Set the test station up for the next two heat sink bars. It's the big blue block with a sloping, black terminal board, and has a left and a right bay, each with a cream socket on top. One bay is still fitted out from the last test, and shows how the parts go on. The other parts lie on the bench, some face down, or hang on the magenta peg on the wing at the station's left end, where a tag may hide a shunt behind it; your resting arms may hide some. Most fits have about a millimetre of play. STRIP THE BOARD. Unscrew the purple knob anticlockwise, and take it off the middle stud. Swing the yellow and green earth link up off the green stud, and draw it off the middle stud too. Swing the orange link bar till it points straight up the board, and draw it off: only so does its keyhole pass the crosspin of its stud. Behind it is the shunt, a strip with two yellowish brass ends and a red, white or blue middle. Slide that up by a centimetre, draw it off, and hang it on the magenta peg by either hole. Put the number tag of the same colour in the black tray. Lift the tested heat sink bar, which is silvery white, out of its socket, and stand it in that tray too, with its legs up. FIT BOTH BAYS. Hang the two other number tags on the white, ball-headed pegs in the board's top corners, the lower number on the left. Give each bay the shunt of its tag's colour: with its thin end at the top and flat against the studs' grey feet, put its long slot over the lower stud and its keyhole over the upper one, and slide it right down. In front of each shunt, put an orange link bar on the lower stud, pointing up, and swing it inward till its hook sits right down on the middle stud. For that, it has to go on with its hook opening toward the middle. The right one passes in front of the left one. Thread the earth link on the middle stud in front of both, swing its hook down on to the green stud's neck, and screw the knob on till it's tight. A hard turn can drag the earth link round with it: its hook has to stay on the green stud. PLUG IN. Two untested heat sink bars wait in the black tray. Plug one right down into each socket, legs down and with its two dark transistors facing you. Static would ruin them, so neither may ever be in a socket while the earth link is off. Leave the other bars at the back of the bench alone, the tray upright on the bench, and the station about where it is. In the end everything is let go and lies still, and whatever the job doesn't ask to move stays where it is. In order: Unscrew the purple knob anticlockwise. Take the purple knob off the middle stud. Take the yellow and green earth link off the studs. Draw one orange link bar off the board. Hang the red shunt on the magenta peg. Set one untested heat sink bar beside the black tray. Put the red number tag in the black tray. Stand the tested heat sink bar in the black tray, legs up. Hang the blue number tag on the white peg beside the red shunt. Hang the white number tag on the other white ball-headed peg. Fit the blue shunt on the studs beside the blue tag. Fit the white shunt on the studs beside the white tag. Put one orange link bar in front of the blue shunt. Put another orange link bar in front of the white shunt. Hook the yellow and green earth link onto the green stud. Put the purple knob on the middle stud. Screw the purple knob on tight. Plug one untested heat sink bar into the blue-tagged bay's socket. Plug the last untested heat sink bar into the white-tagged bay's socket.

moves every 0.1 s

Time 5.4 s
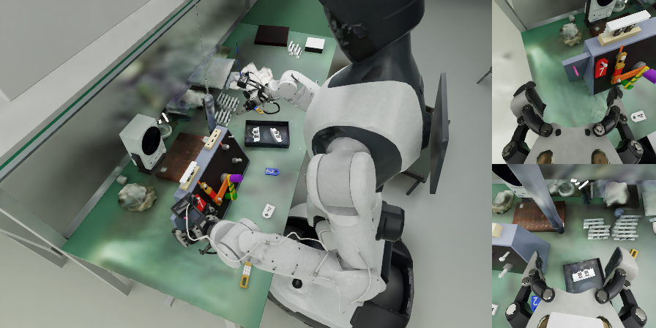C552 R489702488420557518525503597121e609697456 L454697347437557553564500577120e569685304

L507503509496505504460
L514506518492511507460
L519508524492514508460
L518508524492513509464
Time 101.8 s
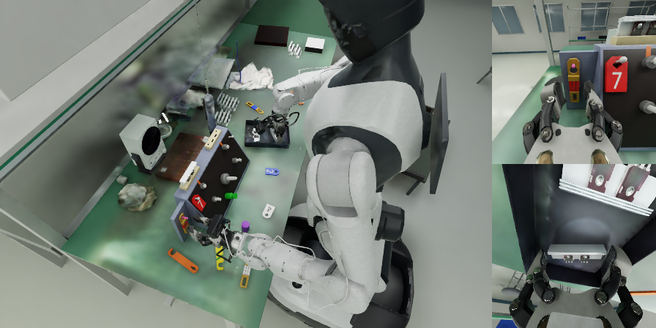C552 R535752488494600497470501596107e611664504 L450718354407487534535500594035e565682296

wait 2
R500500501500500500492
R500500502500500500492
R500500501500500500460
R500500500500500500460
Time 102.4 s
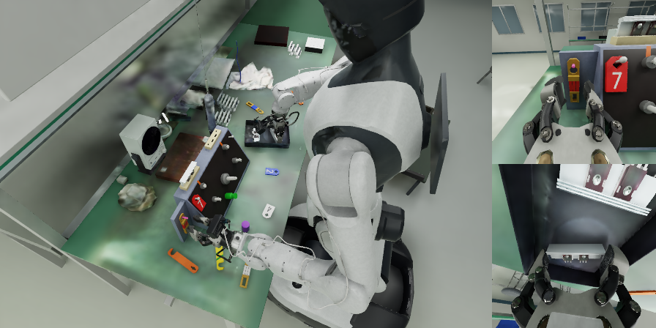C552 R535752488494600498471500596100e611663504 L450718354407487534535500594035e565682296

R500500500500500500460
R500501500500500500460
R500500500500500500460
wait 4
R500497500
R500494500
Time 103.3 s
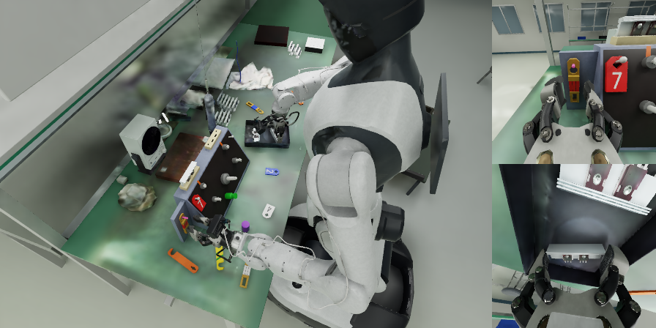C552 R535752488494600498471501596100e611663504 L450718354407487534535500594035e565682296

R500487500
R499482500
R498475501
R498472501
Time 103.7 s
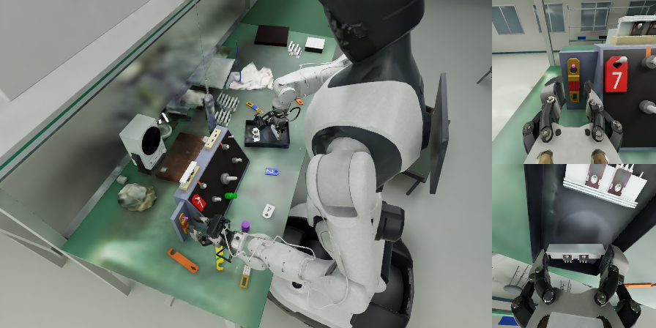C552 R535744488495600497471501596100e612660506 L450718354407487534535500594035e565682296

R501469493501492501490
R505467485501484501490e503478510
R508466474500481501490e502478509
R509465471501481501490
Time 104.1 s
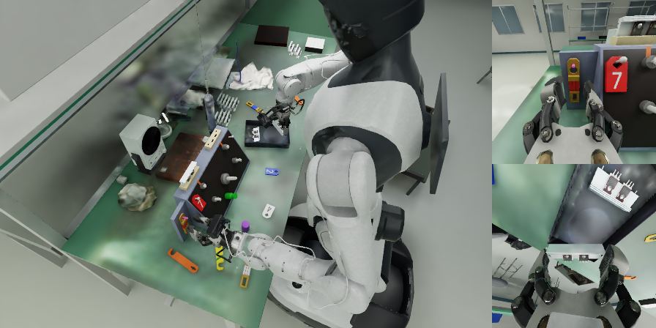C552 R538731481495600497451500587100e613653508 L450718354407487534535500594035e565682296

R507476468500481501490
R503488470500481501490
R500497472500480501490
R498501471500480501490
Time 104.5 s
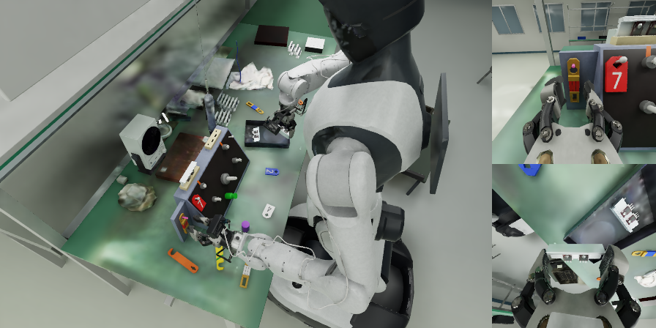C552 R539727469495600496429499570100e610655508 L450718354407487534535500594035e565682296

R497507473500481500490e482509499
R496510474500481500490e480507499
R494513479500481500490
R493516479499481500490
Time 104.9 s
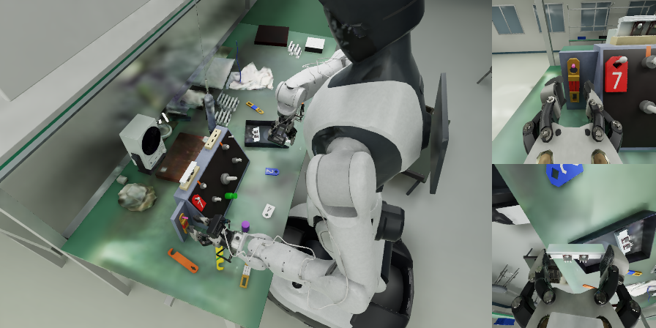C552 R537732460496600495412499547100e604659507 L450718354407487534535500594035e565682296

R493518483499483500490
R493517487499486500490
R494514491500488500490e484500500
R495512493500491500490e484496502
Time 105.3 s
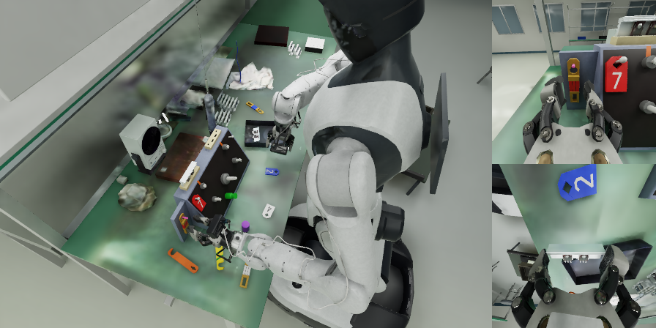C552 R535738455498600493405500531100e599663505 L450718354407487534535500594035e565682296

R495509497500492500490
R496507498500494500490
R496506498500495500490
R497506497500495500490
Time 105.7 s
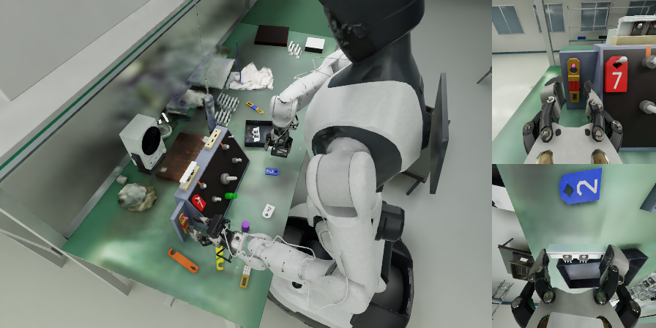C552 R533742454499600493402500521100e595663505 L450718354407487534535500594035e565682296

R497506497500495500490e490495502
R497506497499495500490e489493503
R496503500
R498501500
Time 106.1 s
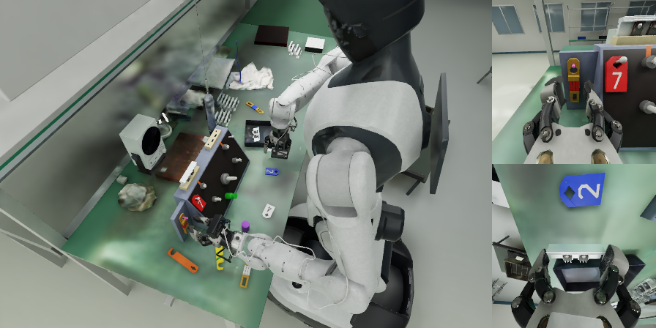C552 R533744453500600492401501516100e592662506 L450718354407487534535500594035e565682296

hold
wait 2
R499503500
R499506500
R500507500
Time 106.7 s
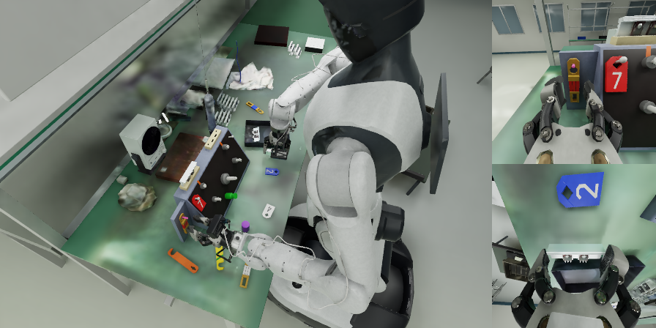C552 R532745453499600492401500516100e592662505 L450718354407487534535500594035e565682296

R501506499
R501506499
R501507499e495497501
R501508499e494497501
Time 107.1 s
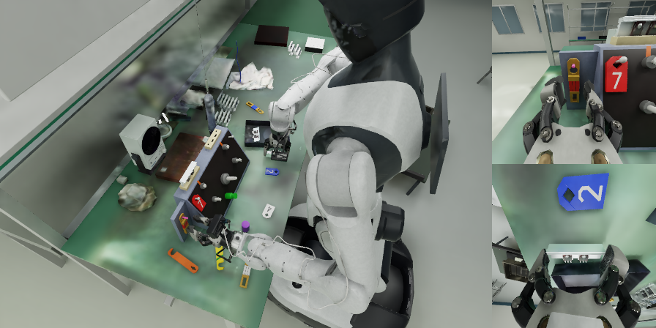C552 R532748453500600492401501515100e591662505 L450718354407487534535500594035e565682296

R499506501
R500505501
R500505500
R501505499
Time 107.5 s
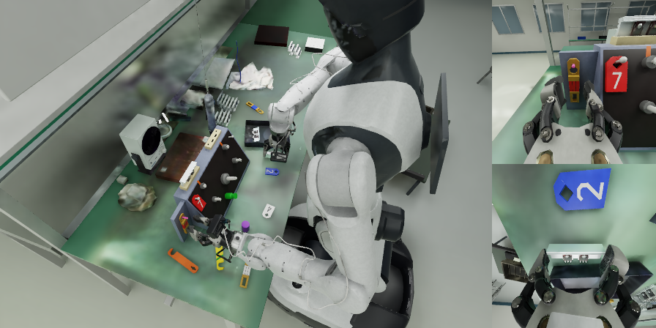C552 R532750453499600492401500515100e591662505 L450718354407487534535500594035e565682296

R501505499
R501505499
R501504500
R501503499
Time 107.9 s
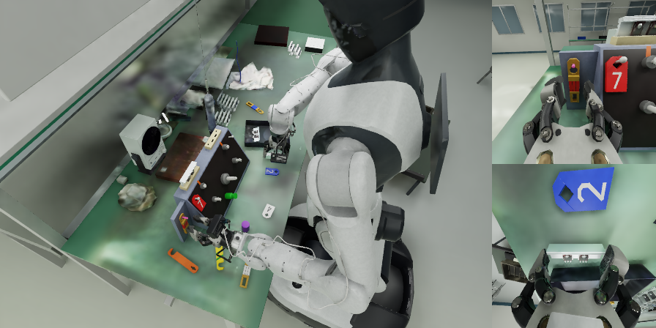C552 R532751453499600492401500515099e590663505 L450718354407487534535500594035e565682296

R500503499
R500502499e496498501
R501502500e496497501
R500501501
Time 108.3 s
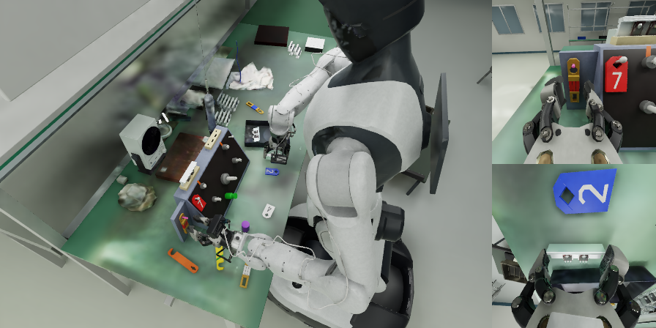C552 R532752453499600492401501515099e590662505 L450718354407487534535500594035e565682296

R500501501
hold
hold
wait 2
R499500500501500500514
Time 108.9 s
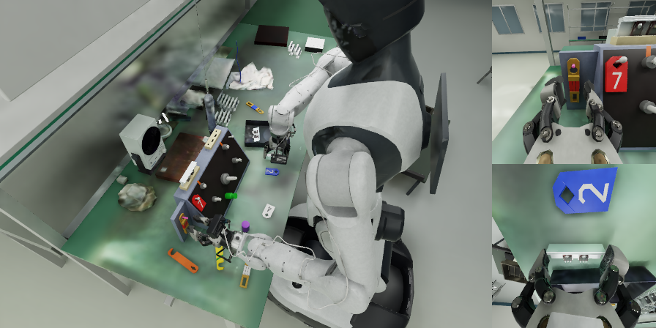C552 R532752453499600492401501515100e590662505 L450718354407487534535500594035e565682296

R500500500501500500513
R500500500500500500510
hold
hold
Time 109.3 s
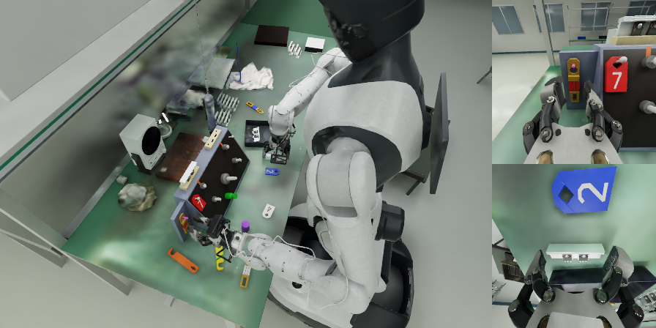C552 R532752453499600492401500515111e589662505 L450718354407487534535500594035e566682296

hold
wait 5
R500494500 L513493498497501495518
R500487500 L526486495494501490518
R499485500 L529483495495502490511
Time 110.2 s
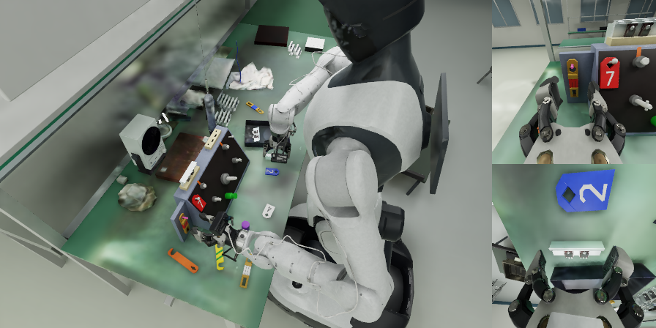C552 R533750453500600492401501515111e590661506 L456715353407497536536502593052e570676290

R498478500 L528484498495502488500
R499470501 L529484500493501486500
R497479501 L526484507493500485500
R497493501 L520488512494500484500
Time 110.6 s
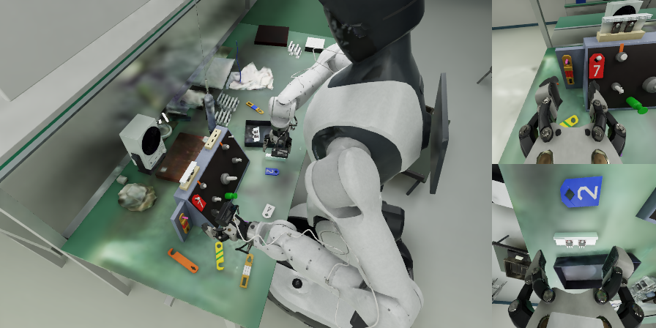C552 R532741453499600492401501515111e590658507 L466710354409521535536503593053e576665282

L510492520495500484500
L503496525496499485500
Re495493503 L499495519499500492500e491513506
Re495492503 L495496516500500495500
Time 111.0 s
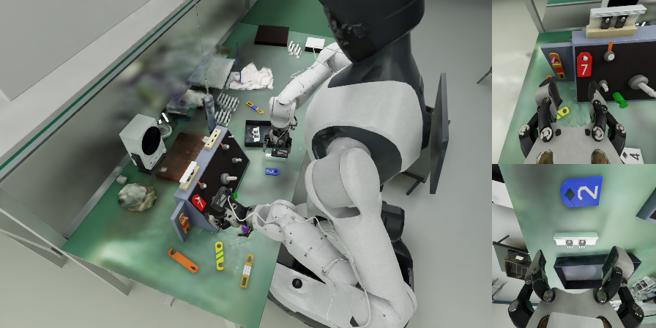C552 R532741453499600493401501515111e589657508 L467709361414540532536502593053e572667281

L494503513499499494500
L493500515500500496500
L494500512500500497500
L495501509500499497500
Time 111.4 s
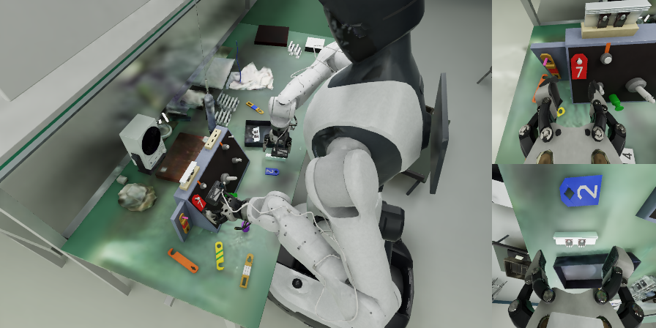C552 R532741453499600493401501515111e589657508 L465710365416545532536501593053e568672284

L497501507
L497501507500500498500
Re496494502 L497502506499500497500
Re495493502 L497501506
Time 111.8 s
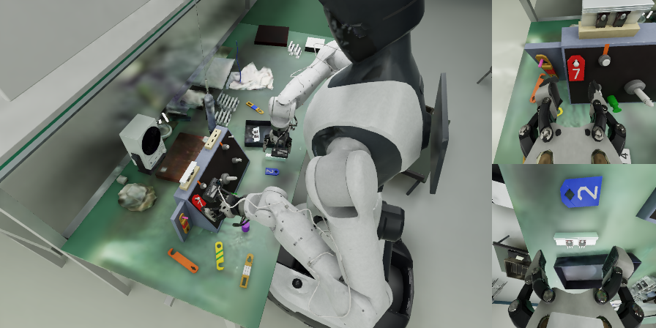C552 R532741453499600492401501515111e588656508 L464711368418548531535501594053e565675286

L497501506500499498500
L498502504
L499500502
hold
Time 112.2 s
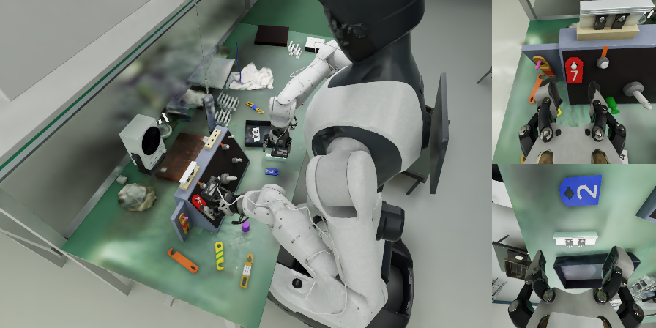C552 R532741453499600493401501515111e588655508 L463711369419550530535500594053e563676287

hold
hold
hold
hold
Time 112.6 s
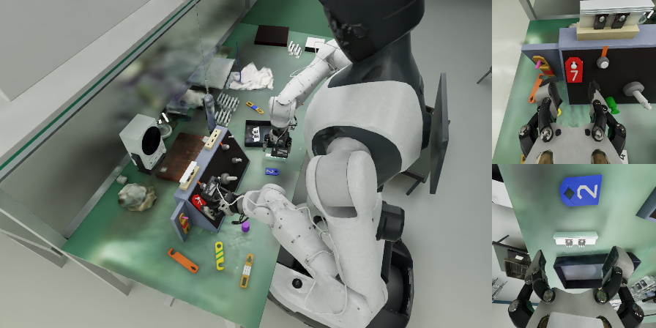C552 R532741453499600493401501515111e588655509 L463711369419550530535500594053e563676287

L498502501
L496503502
L495502502
L495502502
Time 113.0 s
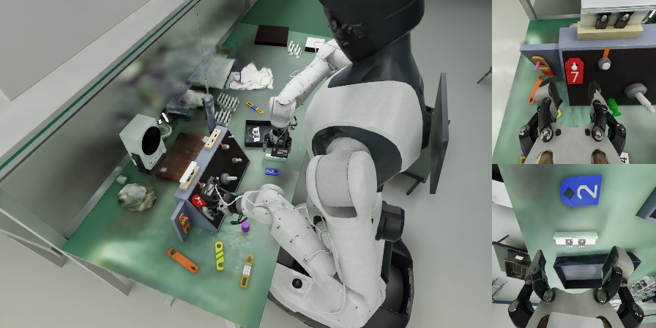C552 R532741453499600493401501515111e588655509 L462712369418550529534500594053e563677288

L496502502
L496502502
L496503503
L495503503
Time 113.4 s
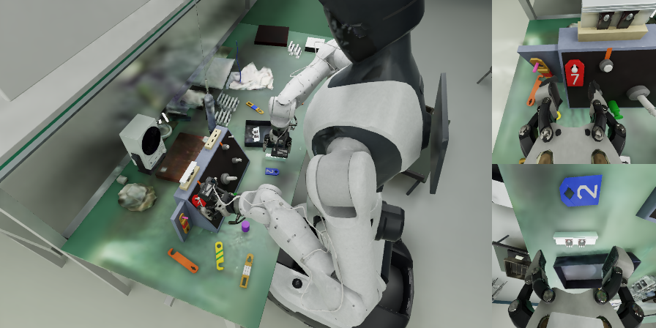C552 R532741453499600493401501515111e588655509 L460713370418550529534500594053e561678289

L495503503
L496502502
L496502502
L496502502
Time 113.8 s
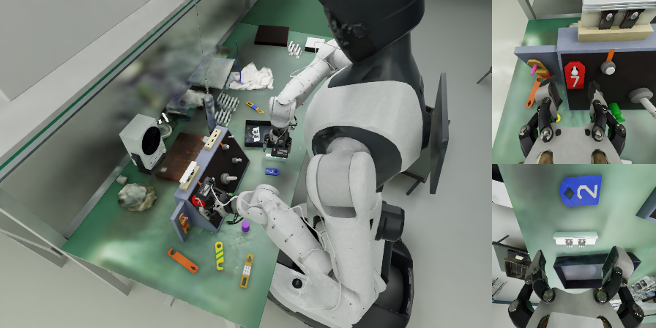C552 R532741453499600493401501515111e588655509 L459714370419550529534500594053e560679290

L495502503500501501500
L495502503
L496502502
L497501502
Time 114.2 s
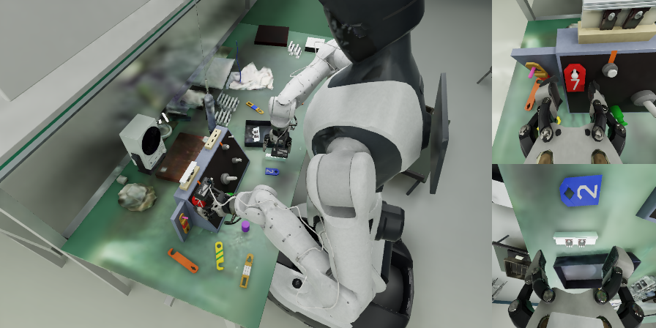C552 R532741453499600493401501515111e588655509 L457715371418549530535501594053e559680291

L498501502
L498501502
L498501502
L498500502
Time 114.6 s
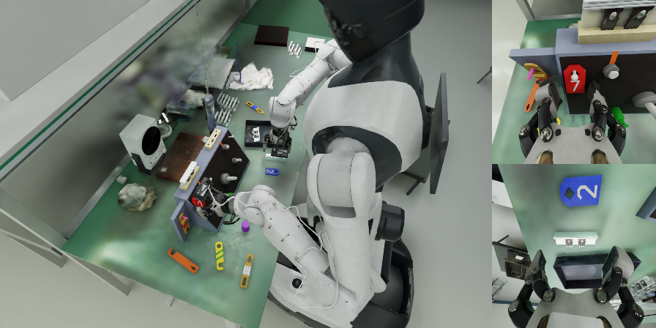C552 R532741453499600493401501515111e588655509 L456716371418549530535501594053e559680291

L499500502
L499500501
hold
L500499501
L500499501500500500460
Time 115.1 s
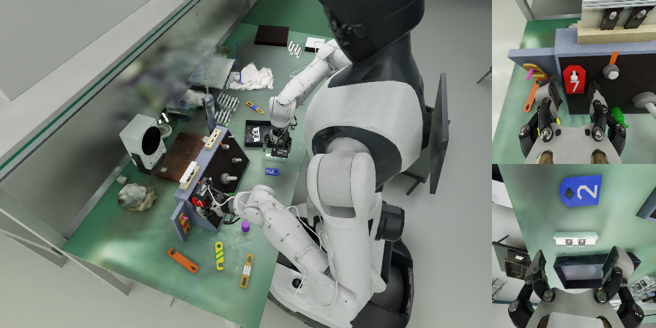C552 R532741453499600493401501515111e588655509 L456716371418549530535501594047e558680292

L500499500500500500460
L500500501500500500460
L500500501500500500467
L500500501500500500467
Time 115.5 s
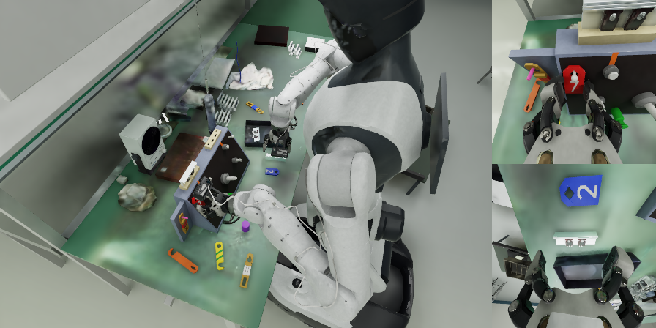C552 R532741453499600493401501515111e588655509 L456715372418549530535501594034e558680292

L500500500500500500467
hold
L501500499
L501499499
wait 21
L500500500501499499490
L500499501
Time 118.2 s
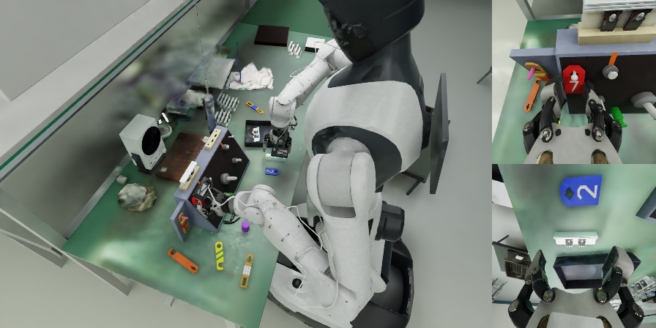C552 R532741453499600493401501515111e588655509 L456715371418550530534500594034e559680292

L500499501502499499490
L500498502503499498490
L500497502
L500497501
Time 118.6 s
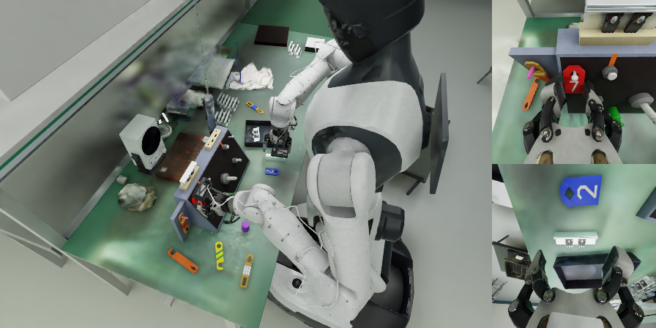C552 R532741453499600493401501515111e588655509 L456715372419551530533498594034e559681292

L501497501
L502497500
L504497500
L504497499
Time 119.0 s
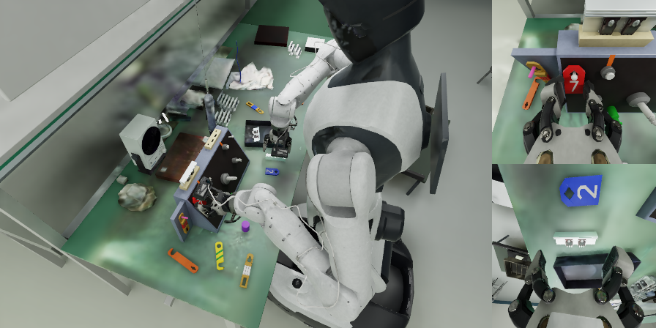C552 R532741453499600493401501515111e588655509 L457714371419550530533497594034e560680292

L505497499
L505497498
L505497499
L505497499
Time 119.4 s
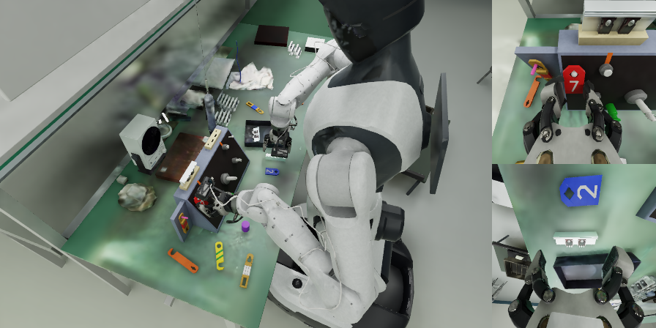C552 R532741453499600493401501515111e588655509 L459713371419550530533497594034e561679291

L503498499
L503498499
L504497499
L504497499
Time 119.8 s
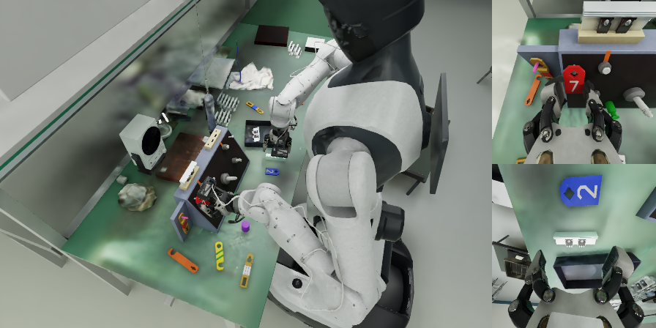C552 R532741453499600493401501515111e588655509 L461712370419550530533497594034e562678290

L504497499
L505497498
L504497499
L502498500
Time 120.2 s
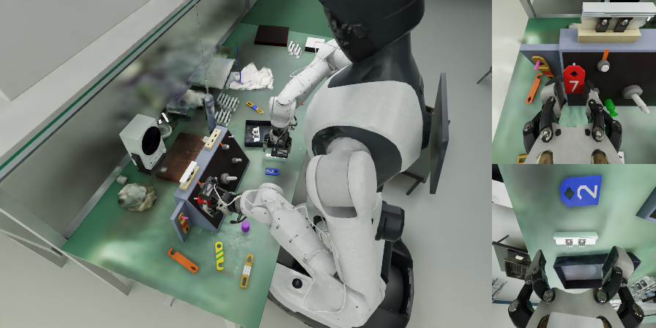C552 R532741453499600493401501515111e588654509 L462711370419550530533497594034e563677289

hold
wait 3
R507490508500501503500 L503498503505501498490
R513479517499501506500 L506495506509502496490
R516474522499502507500 L506494506511502496490
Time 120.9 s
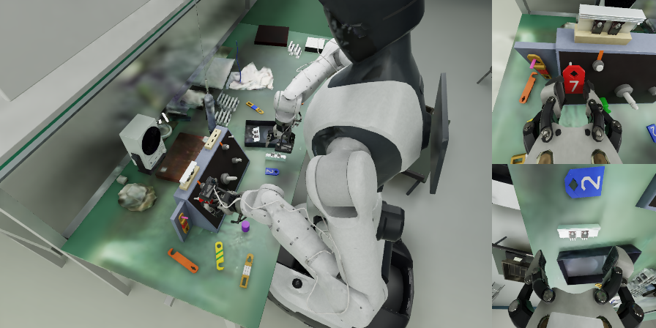C552 R536736457494599491401496517111e596650511 L464710372422551536535488593034e565677288

R510483515500501505500 L503495504507501498490
R510484516499500506500 L504496504507501497490
R512479521498501508500 L506494508510502495490
R516477527499502509500 L506494507511502495490
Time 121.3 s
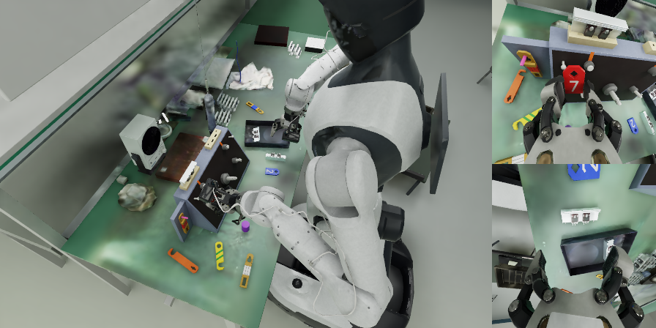C552 R540728464483598489403486518111e612640512 L466708374426550545537474589034e568676288

R510485517500501506500 L503495504507502498490
R510487520500501506500 L503496503507502497490
R510483524498500510500 L506494507510502495490
R514482531499501511500 L506493507510502495490
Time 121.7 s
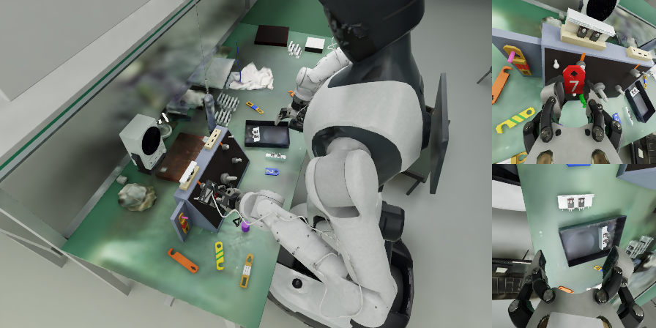C552 R544721472470595487405473518111e628629508 L468706377431548554538461584034e570675289

R514485533499501513500 L508492509512503494490
R512488535498501515500 L509491511514504493490
R511493527499501509500 L506494507510502495490
R509497529499501510500 L506494507510502494490
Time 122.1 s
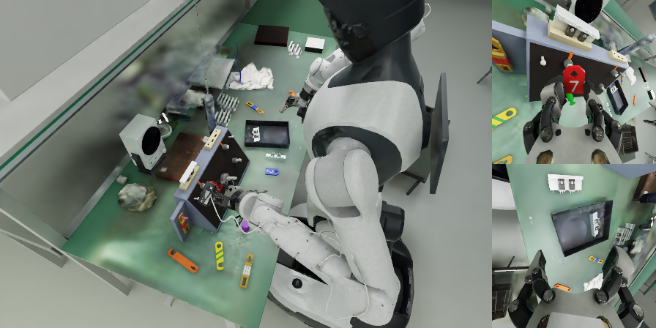C552 R546716483452586483413455519111e642617500 L472703381438544565537444574034e573675290

R504497531497499516500 L510492512513504491490
R507504538497499516500e503487494 L511491513514505490490
R505507536497499516500e496495503 L511491514515505489490
R504512534497498515500 L511490515514505489490e503507512
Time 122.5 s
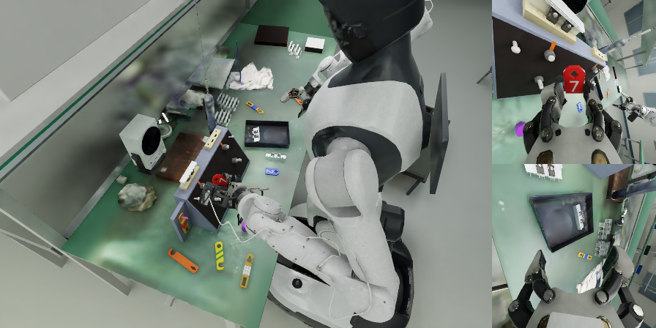C552 R546715496432569477427434519111e643614498 L478699387450538578532424557034e574676292

R500513532497498515500 L511490516513505489490e502508513
R501510520499499508500 L511489517514505488490
R502506507 L512489517513506488490
L513489518512506488490
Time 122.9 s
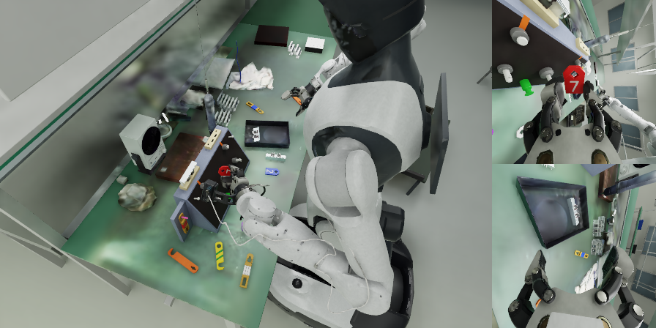C552 R546718502425562475434428520111e641618501 L484695395464530588521410539034e573679296

L514489519512506487490
L516490521511506486490
L516490522509506485490
L518490525508507484490
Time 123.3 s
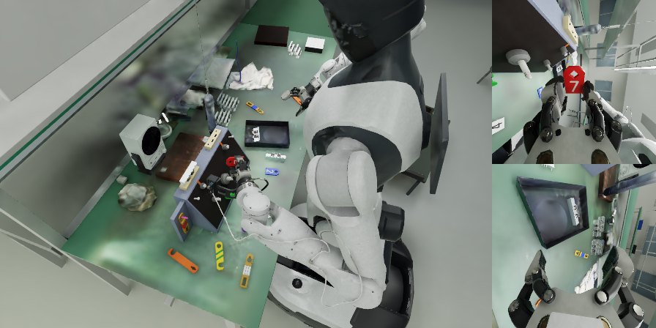C552 R546718502425562475434428520111e641618501 L491691403478524595503403525034e571682300

L518490526508507484490
L519490528506506484490
L520491529504506483490
L522491530503506483490
